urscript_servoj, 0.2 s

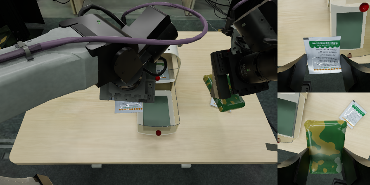R joints 45 78 69 -50 16 26, 246 -111 184, 55 15 -82, 25 -97 -2, 58. L joints -47 79 69 -55 -23 -38, 237 127 169, 54 0 -84, -6 -100 -3, 65. Camera -42 107 567, 59 -1 -81, -1 -100 1
servoj([0.7796, 1.3645, 1.2112, -0.8716, 0.2792, 0.4574]) # right
rq_move(85) # right
servoj([-0.8121, 1.3848, 1.2002, -0.9610, -0.4004, -0.6577]) # left
rq_move(64) # left

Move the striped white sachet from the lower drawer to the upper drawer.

servoj([0.8824, 1.5022, 1.3269, -0.9349, 0.3649, 0.6328]) # right
rq_move(106) # right
servoj([-0.6535, 1.2468, 1.1422, -0.9436, -0.2679, -0.4235]) # left
rq_move(80) # left
